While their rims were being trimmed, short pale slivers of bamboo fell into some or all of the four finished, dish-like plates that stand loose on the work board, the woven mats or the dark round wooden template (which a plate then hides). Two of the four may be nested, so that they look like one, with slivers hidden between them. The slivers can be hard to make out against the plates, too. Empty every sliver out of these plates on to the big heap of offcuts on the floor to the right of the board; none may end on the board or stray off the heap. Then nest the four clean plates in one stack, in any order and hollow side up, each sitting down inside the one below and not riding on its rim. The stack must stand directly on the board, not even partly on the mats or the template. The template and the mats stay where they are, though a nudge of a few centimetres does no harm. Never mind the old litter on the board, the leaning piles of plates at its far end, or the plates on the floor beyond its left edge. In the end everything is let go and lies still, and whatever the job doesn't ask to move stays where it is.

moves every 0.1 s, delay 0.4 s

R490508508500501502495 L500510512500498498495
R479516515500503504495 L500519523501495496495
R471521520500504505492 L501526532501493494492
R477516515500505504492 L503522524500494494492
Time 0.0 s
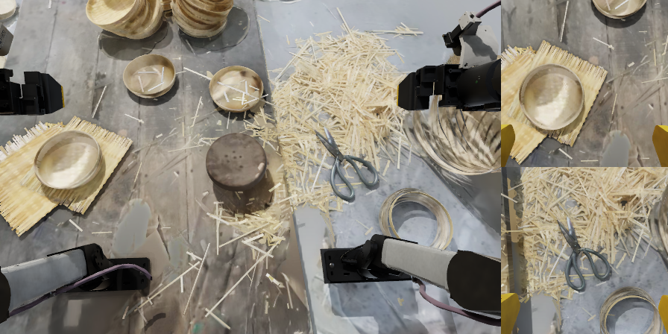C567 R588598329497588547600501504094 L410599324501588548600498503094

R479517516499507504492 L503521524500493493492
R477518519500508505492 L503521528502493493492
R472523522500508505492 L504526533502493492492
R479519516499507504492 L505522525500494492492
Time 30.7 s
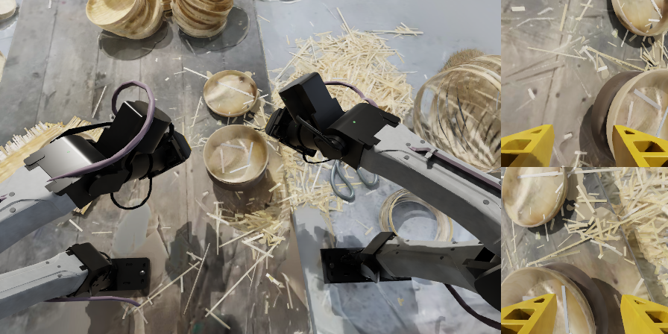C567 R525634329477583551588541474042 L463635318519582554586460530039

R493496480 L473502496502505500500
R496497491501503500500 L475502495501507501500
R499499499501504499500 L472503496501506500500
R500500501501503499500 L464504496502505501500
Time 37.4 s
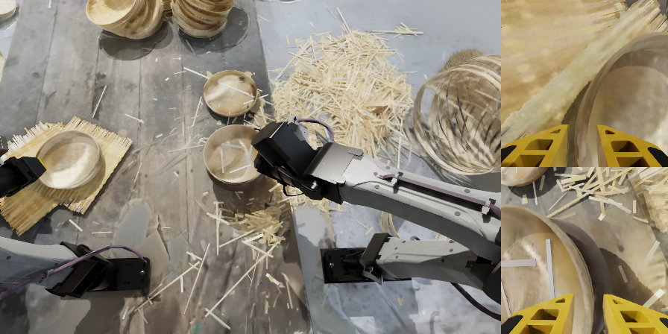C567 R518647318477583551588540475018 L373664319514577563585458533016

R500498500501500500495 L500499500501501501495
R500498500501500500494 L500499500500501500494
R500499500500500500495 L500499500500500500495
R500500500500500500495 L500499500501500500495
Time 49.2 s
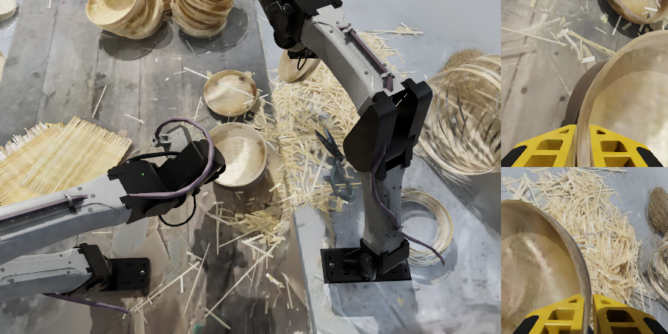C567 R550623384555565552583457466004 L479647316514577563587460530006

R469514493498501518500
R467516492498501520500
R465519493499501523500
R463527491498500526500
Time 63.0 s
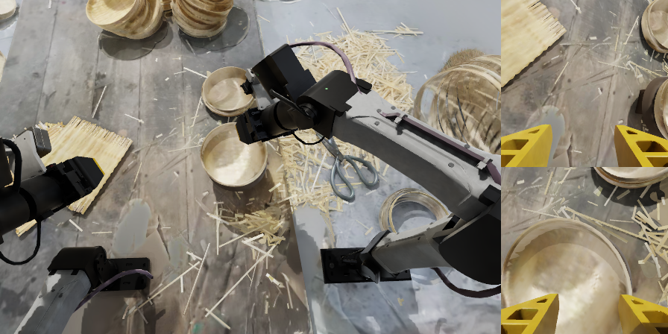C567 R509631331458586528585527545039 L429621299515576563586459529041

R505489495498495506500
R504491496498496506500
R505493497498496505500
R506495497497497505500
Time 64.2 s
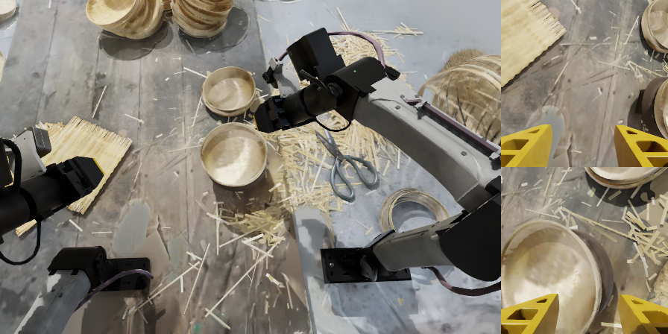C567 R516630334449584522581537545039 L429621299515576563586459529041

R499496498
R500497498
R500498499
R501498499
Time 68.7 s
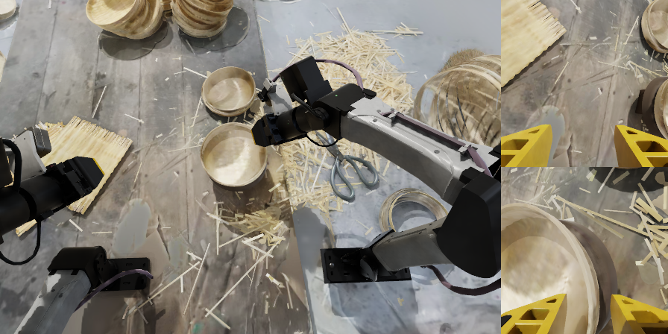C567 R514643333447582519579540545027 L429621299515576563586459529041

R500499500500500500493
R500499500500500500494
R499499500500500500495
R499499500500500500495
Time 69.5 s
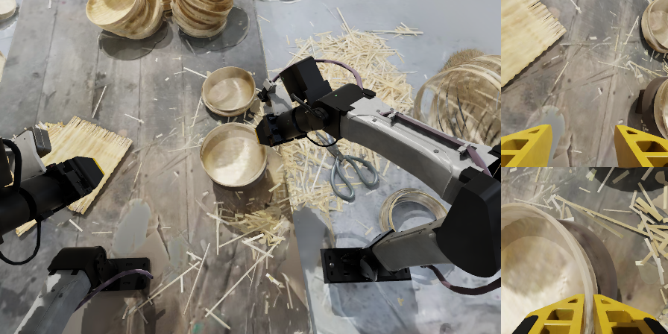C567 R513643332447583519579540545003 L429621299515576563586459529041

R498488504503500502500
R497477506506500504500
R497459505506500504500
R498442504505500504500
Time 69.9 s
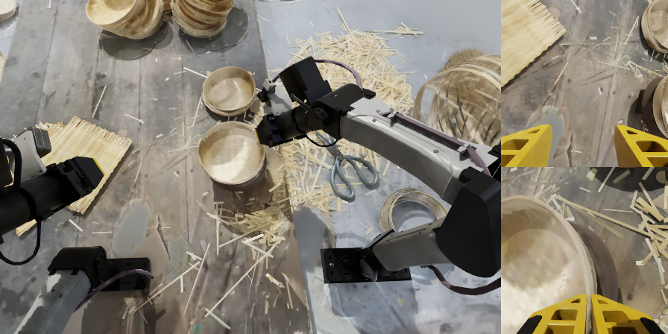C567 R513643332447583519579540546001 L429621299515576563586459529041

R498450504506500504500
R497468504506500504500
R500488501502500501500
R501496499
R500498500500500500500
R500500501
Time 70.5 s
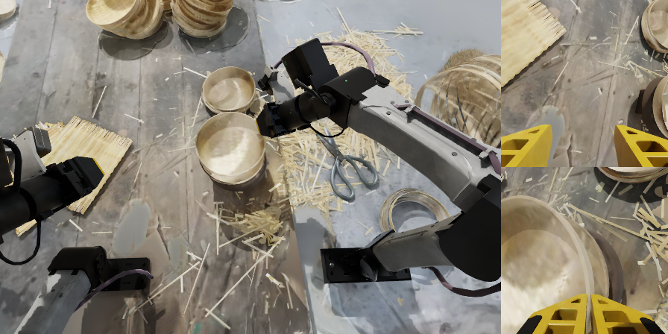C567 R513633333446582520579540546001 L429621299515576563586459529041

hold
hold
hold
hold
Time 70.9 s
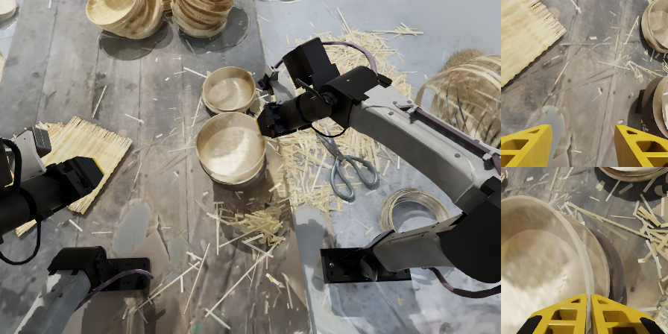C567 R513633332447582519579540546001 L429621299515576563586459529041

hold
hold
R504495514500502500500
R507490528500503500500
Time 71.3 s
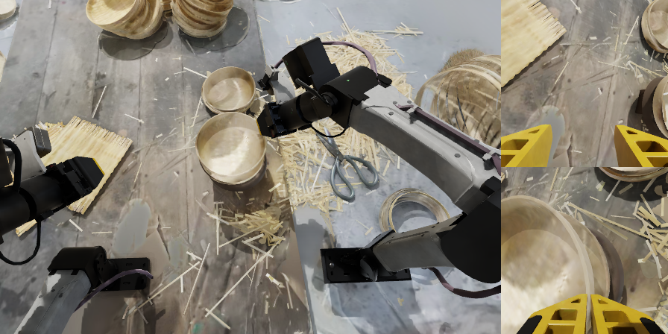C567 R513633332447582519579540546001 L429621299515576563586459529041

R509483540501504501500
R508482533502503502500
R504484532502502503500
R501487535502502503500
R500489543502503503500
R501492530501502502500
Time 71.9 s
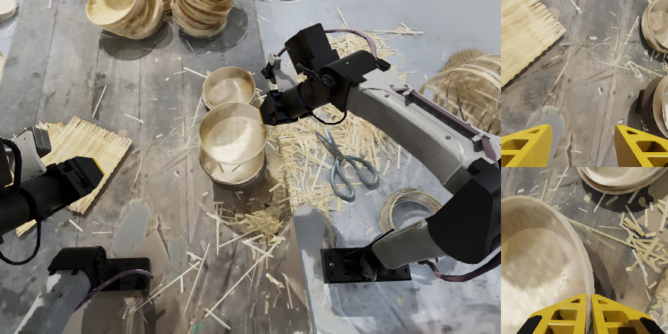C567 R515632340449583521582540542001 L429621299515576563586459529041

R499496529501502503500
R497500533501503503500
R496503542501504503500
R498502530500503503500
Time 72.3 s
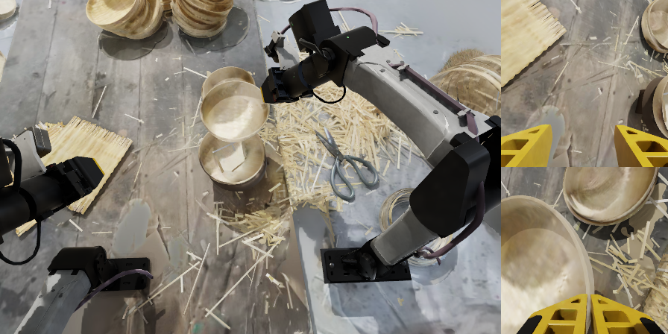C567 R516629352449583524583540539001 L429621299515576563586459529041

R497506529501504503500
R495508532502504504500
R494514538502506504500
R498513529500505503500
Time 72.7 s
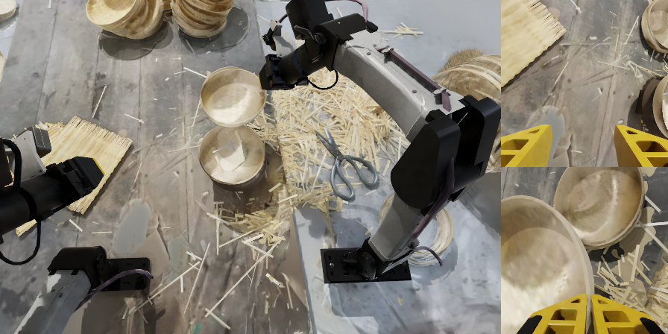C567 R515632362450583526584540536001 L429621299515576563586459529041

R498513528500506503500
R497510532501506503500
R497511534502506503500
R500513530501506502500
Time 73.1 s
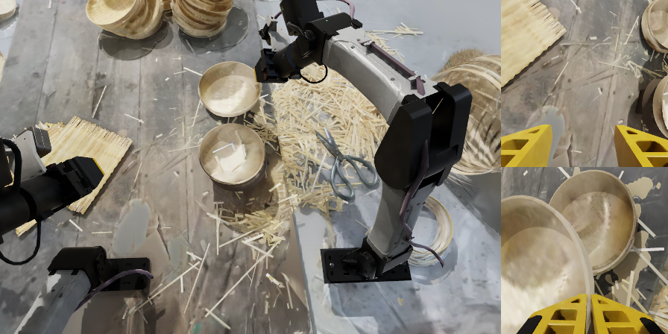C567 R513638371449582528585541534001 L429621299515576563586459529041

R503507522501505501500
R503504518501504501500
R503503517502504502500
R503505516502503502500
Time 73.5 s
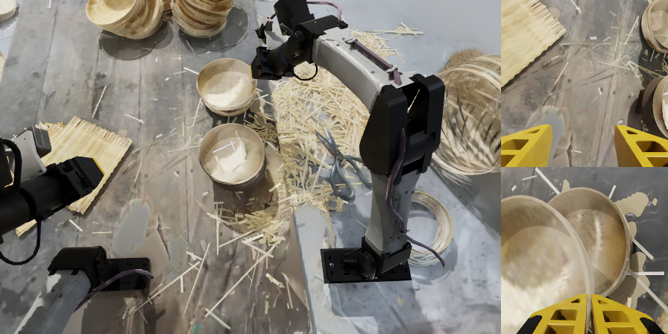C567 R511644379449581530585542531001 L429621299515576563586459529041

R504507513501503501500
R505507512501503501500
R504505511501503501500
R505506511501503501500
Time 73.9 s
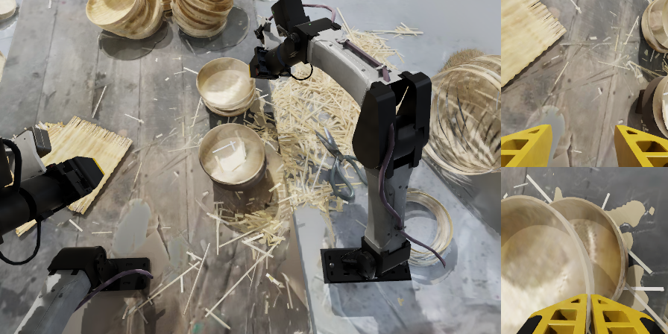C567 R510647383449580531585543530001 L429621299515576563586459529041

R505508510500503500500
R506507509500503500500
R506504508
R506500508
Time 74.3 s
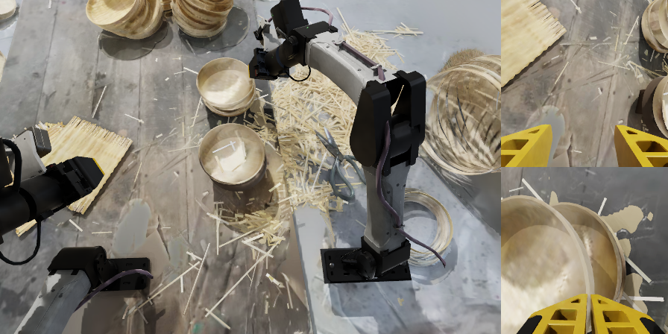C567 R509650385449580532585543530001 L429621299515576563586459529041

R506499507
R506499507
R505499506
R503500504
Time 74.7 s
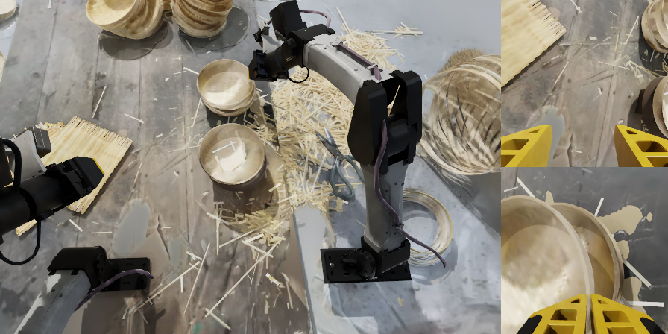C567 R509652385449580532586543529001 L429621299515576563586459529041

R500499503
R499498502
R499498501
hold
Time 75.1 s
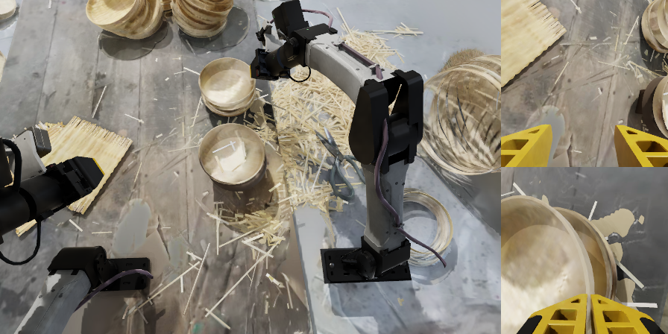C567 R511652387450580533586543527001 L429621299515576563586459529041

hold
hold
R500508500
R500517501
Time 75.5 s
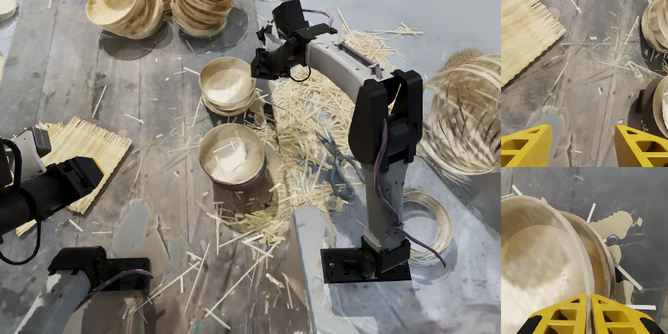C567 R511652387450580533586543527001 L429621299515576563586459529041

R501526498
R503537493495500498500
R504537490494500498500
R504531491495500498500
R504521491495500498500
R504515492496500498500
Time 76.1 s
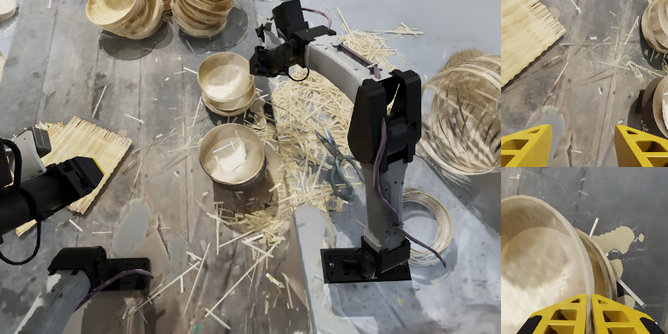C567 R510653390448577537585543529001 L429621299515576563586459529041

R504514492496500498500
R504514492496500498500
R504514492496500499510
R504514492496500499510
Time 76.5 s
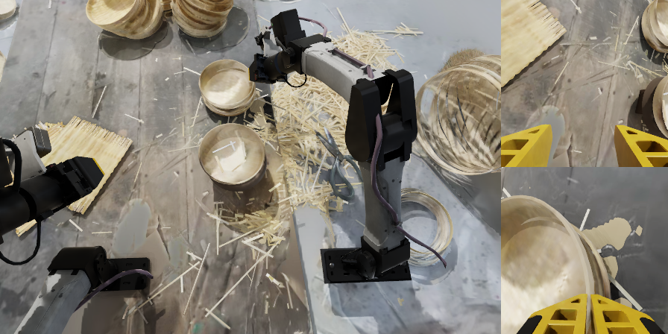C567 R510658390449578536586543529001 L429621299515576563586459529041

R503512493497500499507
R502507496
R501503498
hold
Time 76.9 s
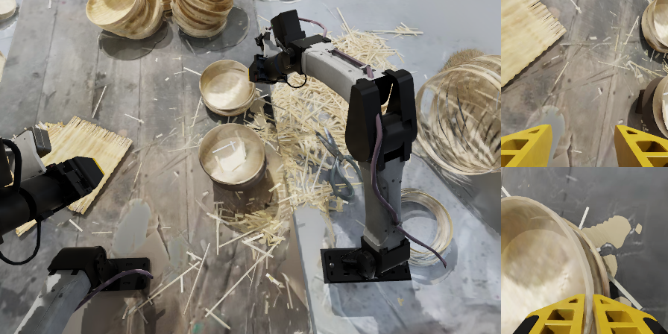C567 R510659389449578535586543528007 L429621299515576563586459529041

R498486504503500501500
R496471508506500502500
R499460507506500502515
R501448507506500502515
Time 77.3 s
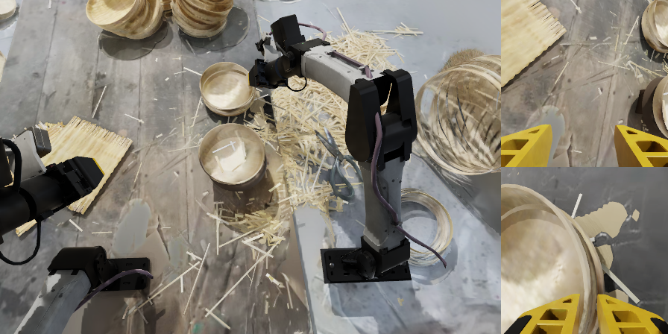C567 R511662388450580534586543527010 L429621299515576563586459529041

R502439502505500502522
R501433499506499503515
R500434487508498503510
R499438476510497504500
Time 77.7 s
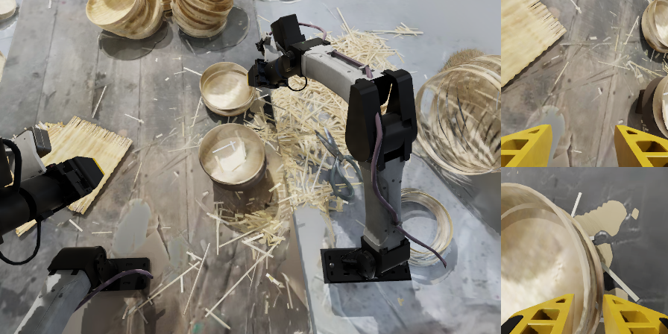C567 R511661387450580533586543526021 L429621299515576563586459529041

R501447464509496503500
R499461471507497502500
R497469468506496502500
R496472463506495501500
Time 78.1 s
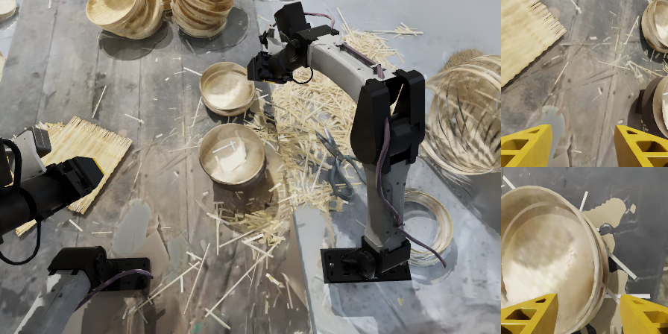C567 R513652384451581532587543525041 L429621299515576563586459529041

R497470455506494501500
R495466466507495502500
R496466467508495502500
R498470464507495502500
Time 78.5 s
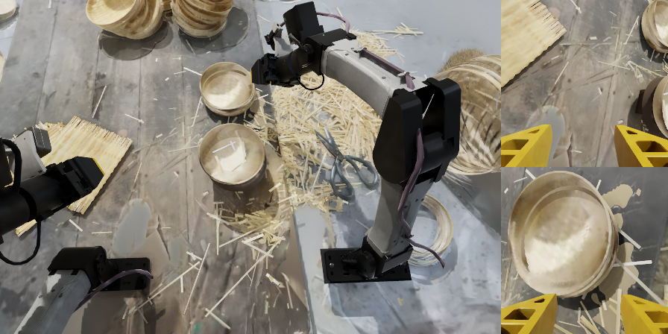C567 R516645374450580534586543528042 L429621299515576563586459529041

R499472456506495501500
R497472466507496501500
R497472467507496501500
R499474464506496501500
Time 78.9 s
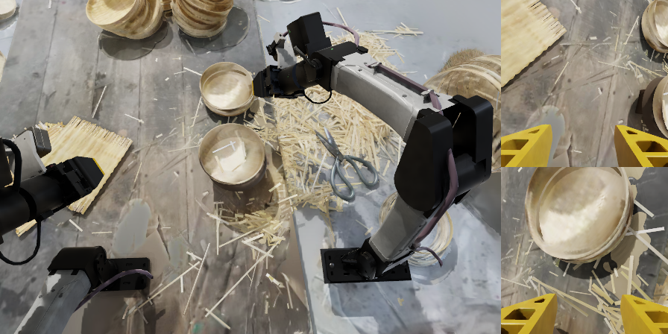C567 R516641362448579533585543531042 L429621299515576563586459529041

R501476460506496501500
R500476465505497502500
R500479470505498501500
R500483474503498501500
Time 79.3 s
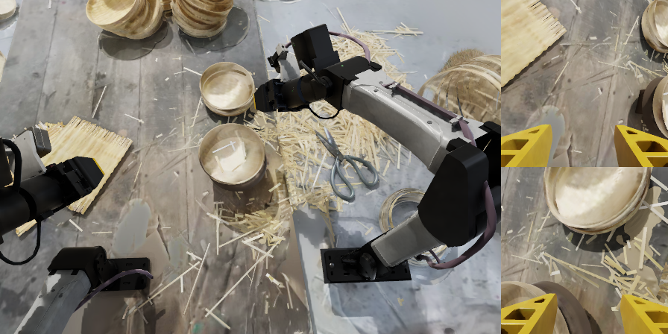C567 R516637351447578533583542536042 L429621299515576563586459529041

R500486476503498500500
R500486480503498501500
R500487482503498501500
R500487484
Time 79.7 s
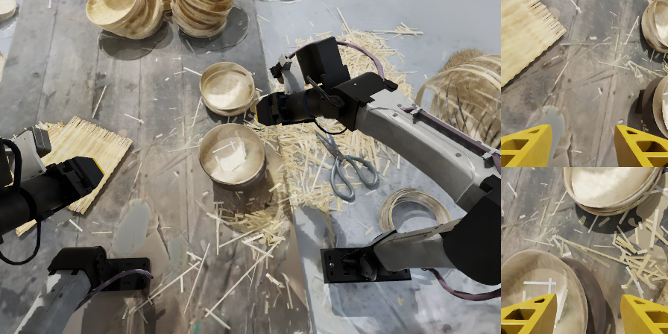C567 R517632341445576534582542540042 L429621299515576563586459529041

R500488486
R499492489501499500500
R499496491500499499500
R499500492
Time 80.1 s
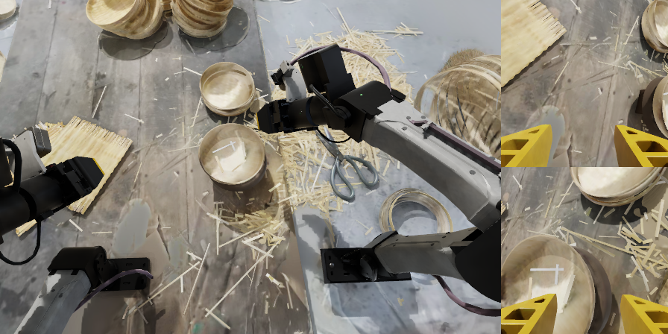C567 R517631336444576534581541541042 L429621299515576563586459529041

R498499493500499499500
R498498493
R497495494
R498496495
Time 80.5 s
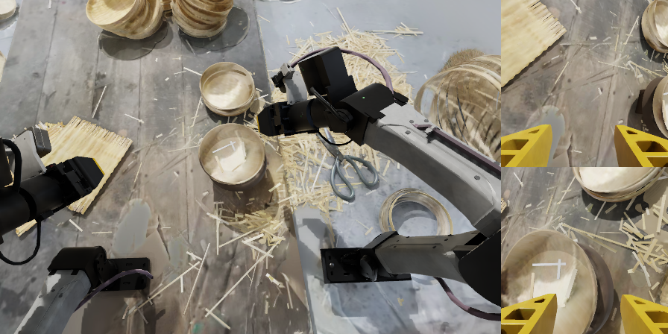C567 R517631335445576533581541541042 L429621299515576563586459529041

R498495495
R498495495
R498495495
R499494497
R500494499
R500495500
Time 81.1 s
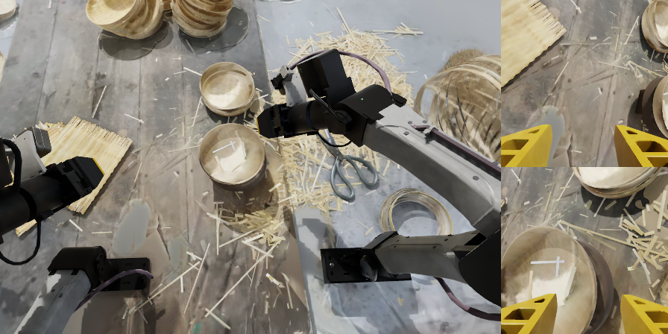C567 R517632334445577532582541540042 L429621299515576563586459529041

R500497500
hold
hold
hold
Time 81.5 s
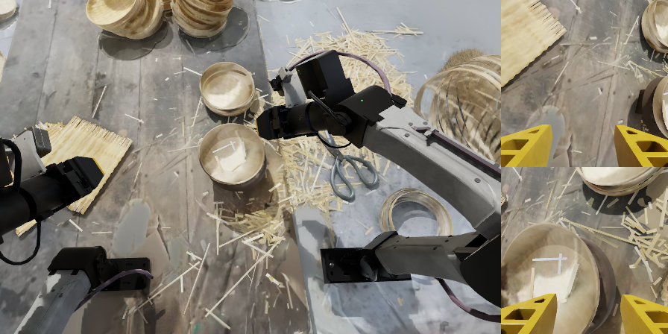C567 R517631333445577532582541541042 L429621299515576563586459529041

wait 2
L506502514500504502500
L512505527500507504500
L516509537499509505500
L512512527497506504500
L511513527497505505500
L514512531498507505500
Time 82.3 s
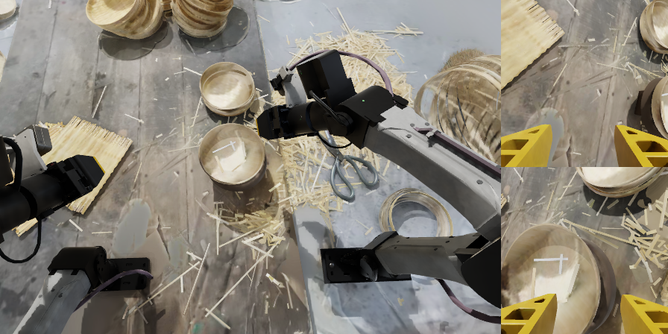C567 R517631333445577533582541541042 L430620301516575564587459526041

L517512536498509506500
L513510527498507505500
L514505528500508506500
L516499534503510506500
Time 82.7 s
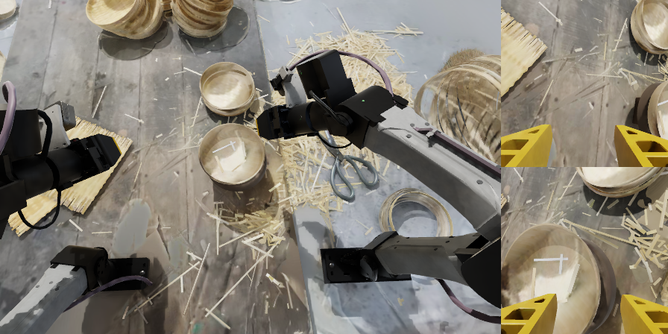C567 R517631333445577533582541541042 L435622312518576562591463519041

L519500540502511506500
L515502530501510506500
L516501530502510506500
L518500534503511506500
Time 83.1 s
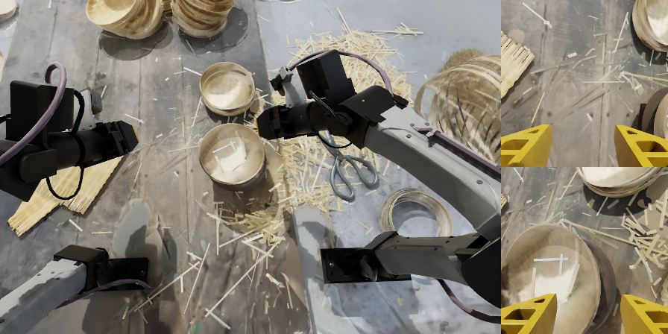C567 R517631333445577533582541541042 L441627324519580557594468514041

L520502541502512506500
L516503531501510506500
L518503531502511506500
L520501534503512506500
